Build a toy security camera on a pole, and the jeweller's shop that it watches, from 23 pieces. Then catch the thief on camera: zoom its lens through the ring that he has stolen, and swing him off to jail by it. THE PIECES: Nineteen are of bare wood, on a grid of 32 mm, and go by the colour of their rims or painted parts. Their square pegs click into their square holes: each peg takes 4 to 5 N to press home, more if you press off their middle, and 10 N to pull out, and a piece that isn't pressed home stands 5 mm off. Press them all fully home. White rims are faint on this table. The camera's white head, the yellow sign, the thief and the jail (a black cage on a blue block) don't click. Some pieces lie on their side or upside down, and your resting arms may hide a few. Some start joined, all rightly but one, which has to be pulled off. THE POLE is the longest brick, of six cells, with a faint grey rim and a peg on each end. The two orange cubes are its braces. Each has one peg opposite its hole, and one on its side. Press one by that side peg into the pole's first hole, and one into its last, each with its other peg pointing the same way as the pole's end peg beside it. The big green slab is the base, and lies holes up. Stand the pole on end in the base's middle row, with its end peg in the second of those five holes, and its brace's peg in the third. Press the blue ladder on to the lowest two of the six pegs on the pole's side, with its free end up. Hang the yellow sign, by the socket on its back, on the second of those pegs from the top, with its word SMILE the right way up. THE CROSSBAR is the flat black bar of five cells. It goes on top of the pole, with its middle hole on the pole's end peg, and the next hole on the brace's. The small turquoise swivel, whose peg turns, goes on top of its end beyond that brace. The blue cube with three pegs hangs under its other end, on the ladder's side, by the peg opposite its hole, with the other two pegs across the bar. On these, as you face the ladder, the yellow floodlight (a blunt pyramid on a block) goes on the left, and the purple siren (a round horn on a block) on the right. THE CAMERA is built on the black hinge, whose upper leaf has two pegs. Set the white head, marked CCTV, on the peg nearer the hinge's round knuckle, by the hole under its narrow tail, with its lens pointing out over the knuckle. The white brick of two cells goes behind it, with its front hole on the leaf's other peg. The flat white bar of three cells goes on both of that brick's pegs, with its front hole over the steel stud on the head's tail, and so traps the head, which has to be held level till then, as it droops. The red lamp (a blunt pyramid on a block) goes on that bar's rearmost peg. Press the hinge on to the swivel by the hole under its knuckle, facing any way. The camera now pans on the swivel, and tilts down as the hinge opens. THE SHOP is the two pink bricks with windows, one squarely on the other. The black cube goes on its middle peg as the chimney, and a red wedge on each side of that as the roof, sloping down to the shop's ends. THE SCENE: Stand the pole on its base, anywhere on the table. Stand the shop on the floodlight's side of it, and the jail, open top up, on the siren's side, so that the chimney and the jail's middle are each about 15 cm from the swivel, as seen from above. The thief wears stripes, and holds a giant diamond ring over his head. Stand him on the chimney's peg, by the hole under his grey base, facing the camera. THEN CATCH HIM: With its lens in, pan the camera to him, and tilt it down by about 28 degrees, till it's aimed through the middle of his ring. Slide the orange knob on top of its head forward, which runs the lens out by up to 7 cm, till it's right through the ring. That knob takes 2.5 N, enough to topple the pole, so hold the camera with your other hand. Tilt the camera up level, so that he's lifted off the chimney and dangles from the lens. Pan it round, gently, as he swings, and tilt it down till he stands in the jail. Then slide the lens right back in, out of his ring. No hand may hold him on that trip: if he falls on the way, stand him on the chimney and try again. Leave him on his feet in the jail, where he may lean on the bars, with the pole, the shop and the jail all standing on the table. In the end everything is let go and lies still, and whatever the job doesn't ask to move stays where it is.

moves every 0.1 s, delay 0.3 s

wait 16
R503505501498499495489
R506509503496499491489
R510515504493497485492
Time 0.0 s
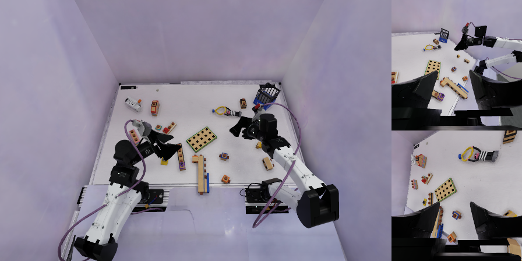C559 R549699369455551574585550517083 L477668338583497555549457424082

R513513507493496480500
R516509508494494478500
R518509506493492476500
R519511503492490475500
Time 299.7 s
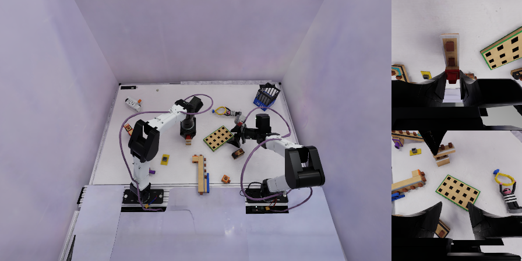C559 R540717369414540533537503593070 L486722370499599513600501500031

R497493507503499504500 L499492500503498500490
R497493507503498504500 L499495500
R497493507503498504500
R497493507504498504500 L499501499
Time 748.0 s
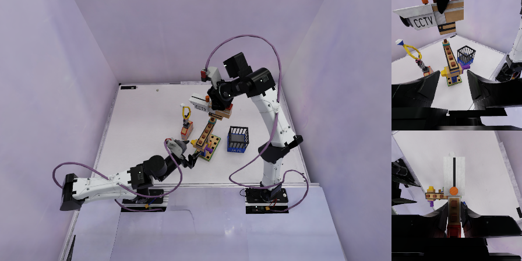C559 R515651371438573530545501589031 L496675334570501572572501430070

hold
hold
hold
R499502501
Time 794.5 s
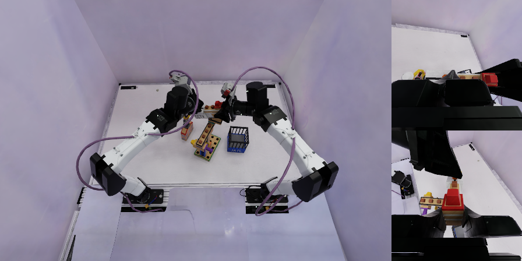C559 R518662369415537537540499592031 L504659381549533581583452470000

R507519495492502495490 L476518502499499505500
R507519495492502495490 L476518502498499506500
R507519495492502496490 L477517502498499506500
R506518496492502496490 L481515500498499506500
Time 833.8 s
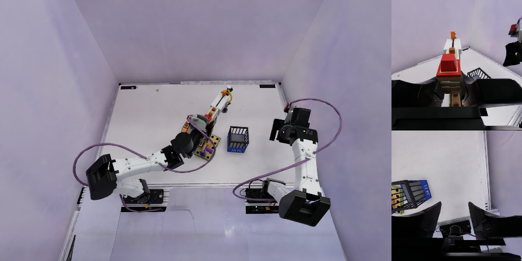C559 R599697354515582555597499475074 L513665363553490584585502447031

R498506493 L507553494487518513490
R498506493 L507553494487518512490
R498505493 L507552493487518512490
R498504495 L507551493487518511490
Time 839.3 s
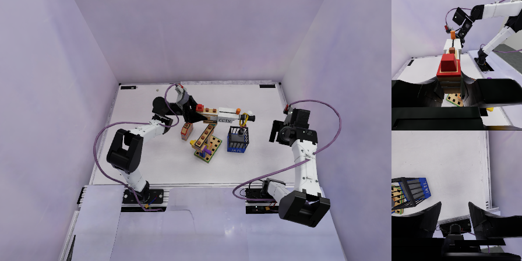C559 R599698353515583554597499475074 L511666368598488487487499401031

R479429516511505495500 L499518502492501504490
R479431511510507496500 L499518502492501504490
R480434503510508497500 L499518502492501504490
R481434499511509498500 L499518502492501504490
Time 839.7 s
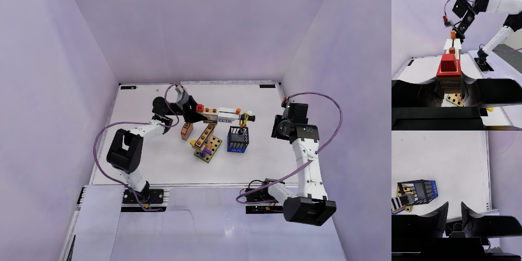C559 R592685357513578561598500479035 L511666368598488487487499401031

R482434494513509500500 L499518502492501504490
R482433491514510501500 L499518502492501504490
R485434486515510504500 L499518502492501504490
R486435483516510505500 L499518502492501504490
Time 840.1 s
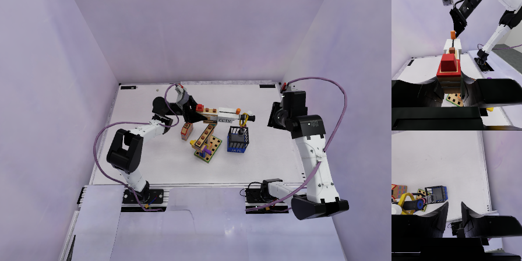C559 R583666359514571569598502479035 L511666368598488487487499401031

R489446479516510509500 L499518502492501504490
R488456475516510512500 L499518502492501504490
R489484477513509513500 L499518502492501504490
R490502480512509514500 L499518502492501504490
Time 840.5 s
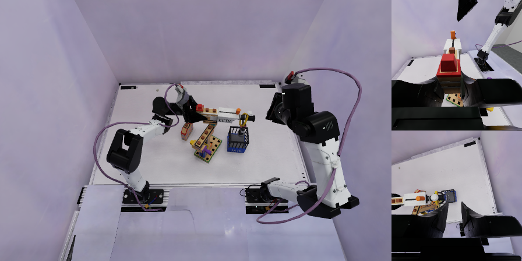C559 R572642355509557582597514479035 L511666368598488487487499401031

R494517484511510515500 L499518502492501504490
R493520490512510517500 L499518502492501504490
R489520496514509519500 L499518502493501504490
R486520499514508521500 L499518502492501504490
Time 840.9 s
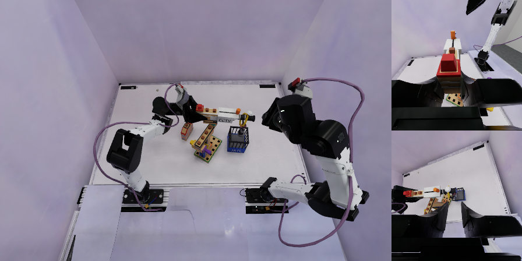C559 R565639346502550587595527483035 L511666368598488487487499401031

R485520501514507521500 L499518502492501504490
R486518502513507522500 L499518502492501504490
R491507506511507517500 L499518502492501504490
R490505510509507515500 L499518502492501504490
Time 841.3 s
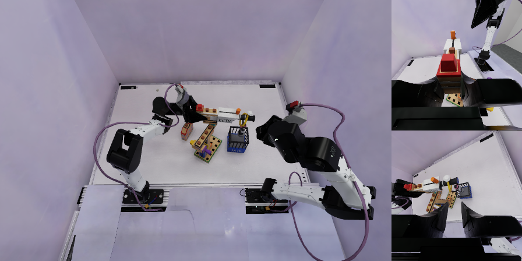C559 R561651340494544589590541485035 L511666368598488487487499401031

R490503513508507513500 L499518502492501504490
R491503512507505510500 L499518502492501504490
R493500514507505508500 L499518502492501504490
R493497516507504507500 L499518502492501504490
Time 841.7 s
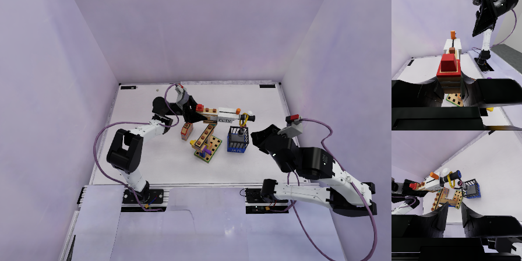C559 R558657338489538592583555487035 L511666368598488487487499401031

R495497514505503504500 L499518502492501504490
R494497513505501502500 L499518502492501504490
R493495511505499501500 L499518502492501504490
R494497511504499500500 L499518502492501504490
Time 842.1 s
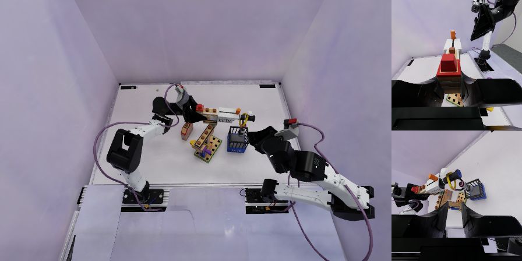C559 R556662342489533594577563486035 L511666368598488487487499401031

R495496511504499500500 L499518502492501504490
R495496512505499499500 L499518502492501504490
R495496510504499499500 L499518502493501504490
R495496508504498499500 L499518502492501504490
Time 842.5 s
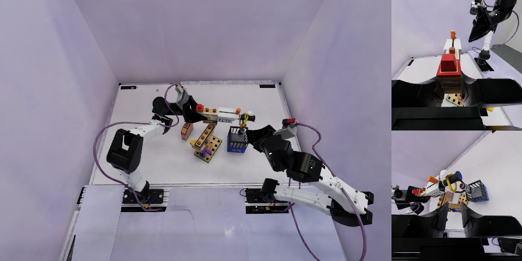C559 R555662344489531594575565487035 L511666368598488487487499401031

R496494508504499499500 L499518502492501504490
R497495507504499498500 L499518502492501504490
R498495506503500498500 L499518502492501504490
R498495504503500498500 L499518502492501504490
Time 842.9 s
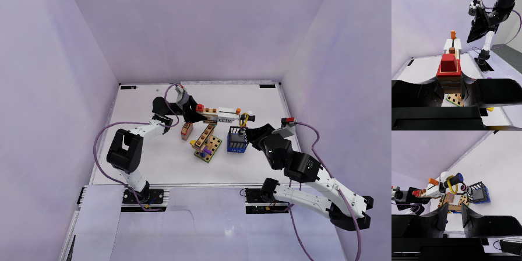C559 R554663346489530595574566488035 L511666368598488487487499401031

R499495504 L499518502492501504490
R499496504 L499518502493501504490
R499496504 L499518502492501504490
R499496504 L499518502492501504490
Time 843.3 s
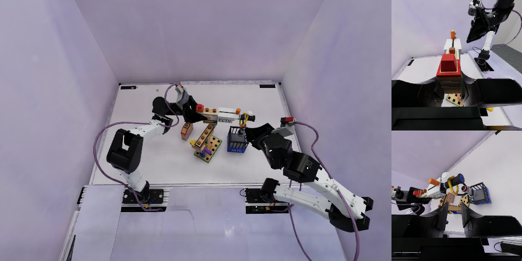C559 R554663347488528595574566490035 L511666368598488487487499401031

R499497504 L499518502492501504490
R500497504 L499518502492501504490
R500497504 L499518502492501504490
R500497504 L499518502492501504490
R499496504 L499518502492501504490
R499496503 L499518502492501504490
R500496503 L499518502492501504490
R500496504 L499518502492501504490
R500496504 L499518502492501504490
R500496504 L499518502492501504490
R500496504 L499518502492501504490
R500496504 L499518502492501504490
R499496503 L499518502492501504490
R500496503 L499518502492501504490
R500496504 L499518502492501504490
R500496504 L499518502492501504490
R500496504 L499518502492501504490
R500496504 L499518502492501504490
R500496504 L500518501494501505490
R499496503 L501519501496501507490
R499496503 L501520501496500509490
R500496504 L501520500495500510490
R500496504 L501522500495498512490
R500496504 L501523500494498514490
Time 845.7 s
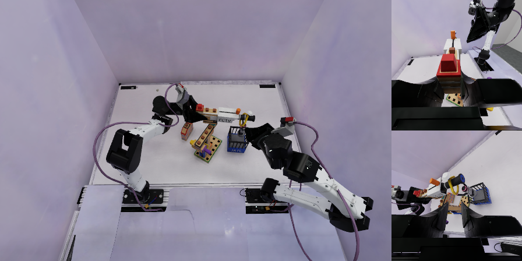C559 R554663347488528595575566490035 L511666368598489487487499401031

R499496504 L502523499495497515490
R500496504 L502523498495497516490
R500496504 L501522498495496517490
R500496504 L501521497495495517490
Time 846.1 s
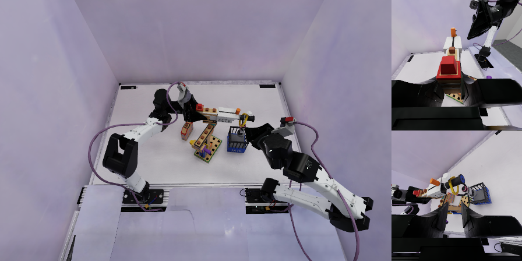C559 R554663347488528595575566490035 L510666368599496487487499401031

R500496503 L501521497496495518490
R499496503 L500520497496494518490
R499496504 L499520498496494519490
R500496504 L500520498497495519490
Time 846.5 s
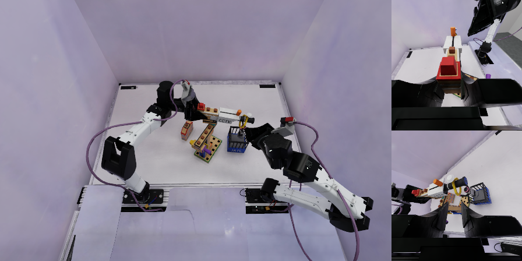C559 R554663347488528595575566490035 L511665368599508487487499401031

R500496504 L501519498497496519490
R500496503 L501519497497496519490
R500496504 L500518498497495519490
R500496504 L500518498497495520490
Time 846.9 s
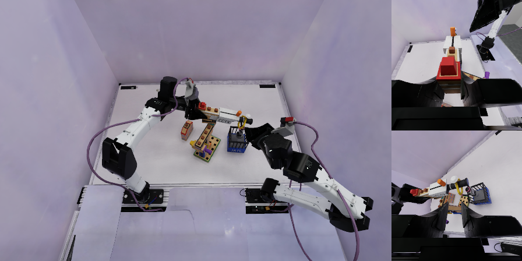C559 R554663347488528595575566490035 L511664368598519490490499401031

R500496504 L500518498497495520490
R499496503 L499518498497495520490
R499496503 L499518497498496520490
R500496504 L498518497498496521490
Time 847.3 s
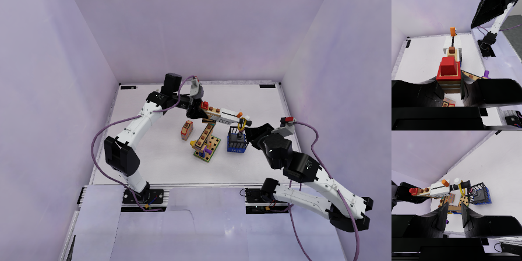C559 R554663347488528595575566490035 L512664368595529491491499400031

R500496504 L498518497498496521490
R500496504 L498517497499496521490
R500496503 L498517497499496519490
R500496504 L498516497499497519490
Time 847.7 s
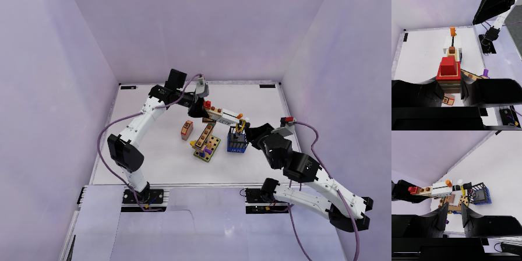C559 R554663347488528595575566490035 L513663368592539492492498400031

R500496504 L499515497499497517490
R500496504 L499514498499497516490
R499496503 L501512498500498512490
R499496503 L504509499501499508490
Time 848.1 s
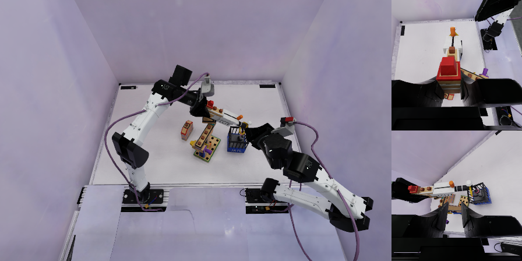C559 R554663347488528595575566490035 L514662368587549493494497400031

R500496504 L504509499501499507490
R500496504 L503509499501499506490
R500496504 L503509499501500506490
R500496504 L502510499501500506490
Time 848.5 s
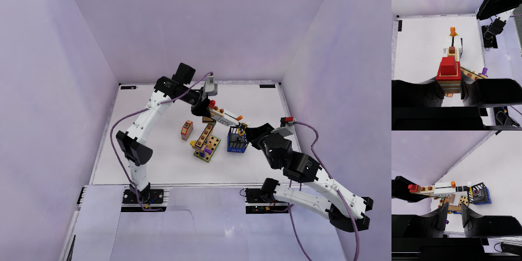C559 R554663347488528595575566490035 L515662368584554494495497400031

R500496504 L503509499501500505490
R500496504 L502510498501499505490
R499496504 L502510498501499505490
R499496503 L502510498501499505490
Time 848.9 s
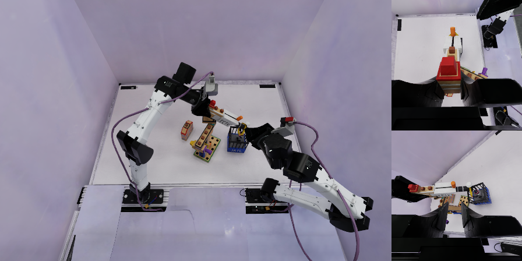C559 R554663347488528595575566490035 L515662368584554494495496400031

R500496503 L502510498501499505490
R500496504 L502510498501499505490
R500496504 L502510498501499505490
R500496504 L502510499501499505490
R500496504 L500509499500499505490
R500496504 L499509500500499505490
R499496503 L499509500500499505490
R499496503 L499509500500499505490
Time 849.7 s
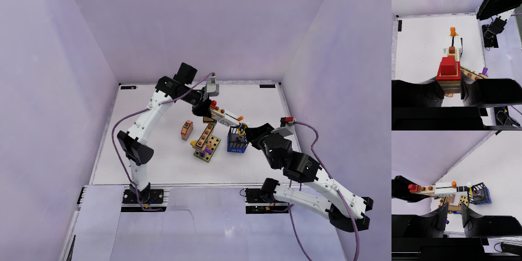C559 R554663347488528595575566490035 L516662368583555494495498400031

R500496504 L499509500500499504490
R500496504 L499509501500499504490
R500496504 L499509501500499504490
R500496504 L499509500500499505490
R500496504 L499509500500499505490
R500496504 L499509500500499505490
R500496503 L499509500500499504490
R499496503 L499509501500499504490
R500496504 L499509500500499504490
R500496504 L494513497499498509490
R500496504 L490516495498498513490
R499496503 L490516495498498514490
R500496504 L492515495497499515490
R500496504 L493515495496499515490
R500496504 L499511498498500512490
R499496503 L505506501500500509490
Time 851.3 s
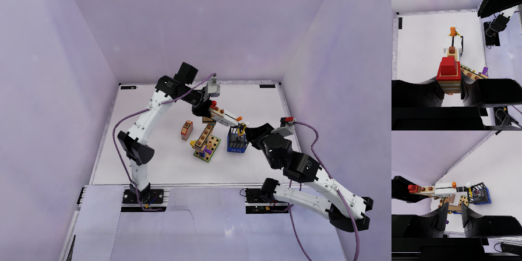C559 R554663347488528595575566490035 L515662368581558496496499400031

R499496503 L504506501500500507490
R500496504 L502507500499500506490
R501496504 L499507499499500504490
R501496504 L499507500500500504490
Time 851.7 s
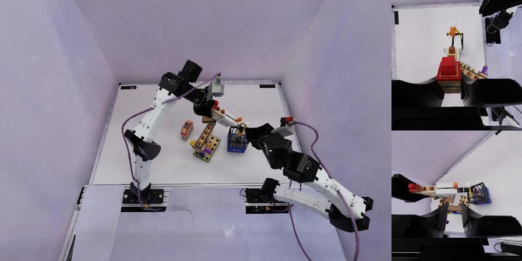C559 R554663347488528595575566490035 L516662368577564496496498400031

R500496504 L500508500500500503490
R499496503 L500507500500500503490
R499496503 L500508500499500503490
R500496504 L500508499499500503490
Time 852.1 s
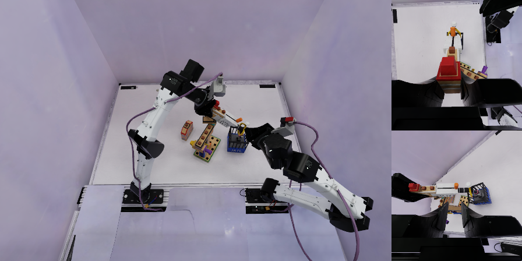C559 R554663347488528595575566490035 L516662368576565496496498400031

R500496504 L500508499499500503490
R500496504 L500508499499500503490
R500496503 L500507499499500503490
R500496504 L500507499499500503490
R500496504 L500508499499500503490
R500496504 L500507500499500503490
R500496504 L500508499499500503490
R499496503 L500507499499500503490
R499496503 L500507500500500503490
R500496504 L500508499499500503490
R500496504 L500508499499500503490
R500496504 L500507499499500503490
R500496503 L500508499499500503490
R500496504 L500507499499500503490
R500496504 L500507499499500503490
R500496504 L500507499499500503490
R500496503 L500507499499500503490
R500498506501499499500 L500507499499500503490
R500499509501498500500 L500507499499500503490
R500499512501496500500 L500507499499500503490
R498499513501494500500 L500507499499500503490
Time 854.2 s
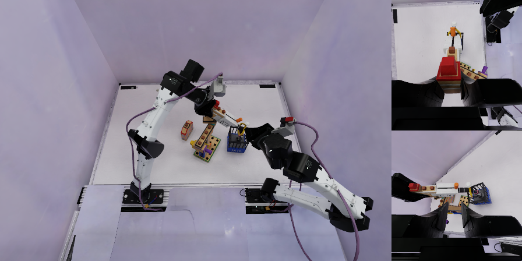C559 R554663347488528595575566490035 L516662368576565496496498400031

R494498514502492500500 L500507499499500503490
R492497515503491500500 L500507499499500503490
R488498517504491500500 L500507499499500503490
R487497519505491500500 L500507499499500503490
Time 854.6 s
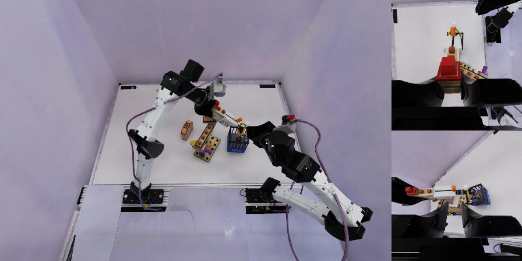C559 R556664350488530595574567488035 L516662368576565496496498400031

R487496517505493499500 L500507499499500503490
R488496517504494499500 L500507499499500503490
R489495515504496499500 L500507499499500503490
R492495515505497499500 L500508499499500503490
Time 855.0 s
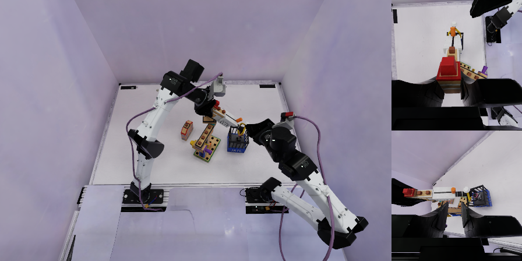C559 R556666354484530594573568491035 L516662368576565496496498400031

R494497514505498499500 L500507499499500503490
R495497514505499498500 L500507499499500503490
R495496515504499499500 L500507499499500503490
R496495514504499498500 L500507499499500503490
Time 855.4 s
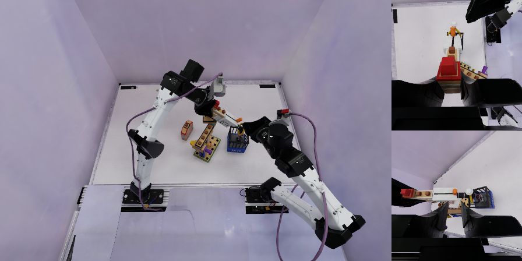C559 R553667356480530593573568494035 L516662368576565496496498400031

R497494512504500499500 L500507499499500503490
R498493509505500499500 L500508499499500503490
R498493507505500499500 L500507499499500503490
R498494506504500498500 L500508499499500503490
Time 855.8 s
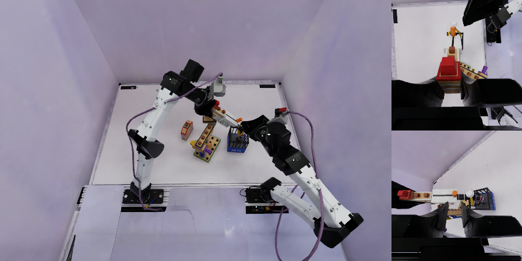C559 R552668359480530593573568494035 L516662368576565496496498400031

R498493506504499498500 L500508499499500503490
R499492506504500498500 L500507499499500503490
R499492506504500498500 L500508499499500503490
R499493506504500499500 L500507499499500503490
